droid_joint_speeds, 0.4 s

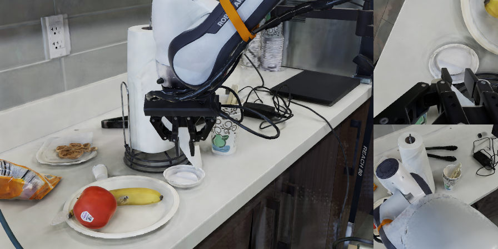R joints -27 -7 8 -143 -18 142 67, 447 -192 93, 3 -22 -98, 96 28 -4, 28. Camera 113 639 499, 35 -87 -36, -93 -37 0

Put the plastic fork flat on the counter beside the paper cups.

[-0.07, 0.29, -0.02, 0.02, -0.24, 0.25, 0.18, 0.69]
